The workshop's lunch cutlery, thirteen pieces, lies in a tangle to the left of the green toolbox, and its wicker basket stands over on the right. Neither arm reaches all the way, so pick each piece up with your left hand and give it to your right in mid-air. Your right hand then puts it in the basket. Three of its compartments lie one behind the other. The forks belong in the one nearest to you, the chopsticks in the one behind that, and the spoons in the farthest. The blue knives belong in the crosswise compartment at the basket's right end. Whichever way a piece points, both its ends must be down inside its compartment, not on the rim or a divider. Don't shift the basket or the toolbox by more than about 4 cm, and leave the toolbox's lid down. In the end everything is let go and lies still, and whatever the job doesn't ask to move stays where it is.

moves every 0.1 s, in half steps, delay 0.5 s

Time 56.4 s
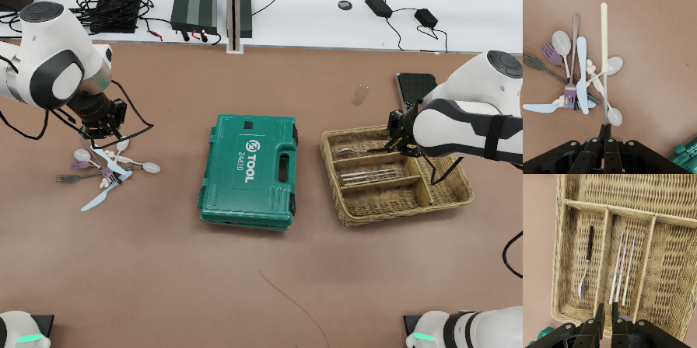C563 R594681362487599509542514410013e627559255 L421684366512599507568486572003e380556279

R377474462517456523500 L616484439515528476498
R374472465517456523500 L618484440517528475498
R374474465518456526500 L617484437517528475498
R374476465518456526500 L620484437515528476498
R376474467518456526500 L620484440515528476498
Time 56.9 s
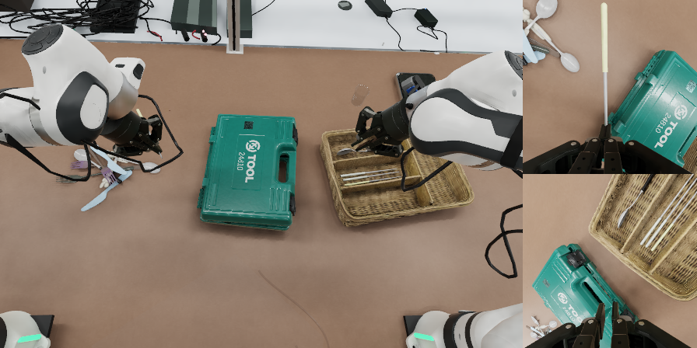C563 R564667353462591513570538439013e630559244 L452675350536592514579461548003e389551261

R384474469516460522500 L607488452514524478498
R400476475513464519500 L593490456514520481498
R436484482508476512500 L563494473509514487498
R457488489505486510500 L541496483505508491498
R484496494503494505500 L513500498
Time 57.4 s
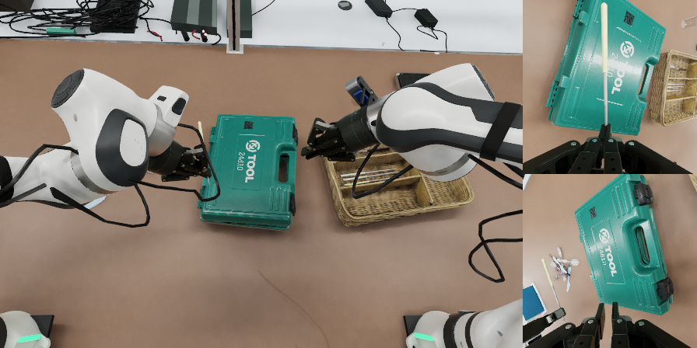C563 R531660342439579506577560479013e629559249 L484670332559580514577440519003e391551257

R493496496 L504500501
hold
hold
hold
hold
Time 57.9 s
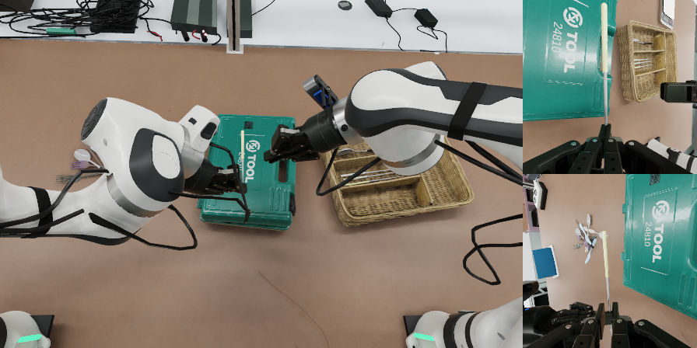C563 R512656337430571498571570502013e623560256 L502668324570570511571429503003e394553262

R489508506499500502513
R480520514499500502513
R462540523498502499510
R449550525
R451544514
R461534506
R477518502
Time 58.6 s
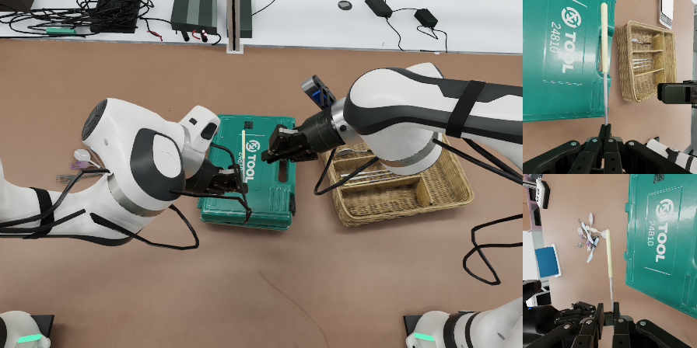C563 R511657337429571497571571502021e622560257 L502668324570570511570429503003e394553262

R484510500
R493506502
R496502502
hold
hold
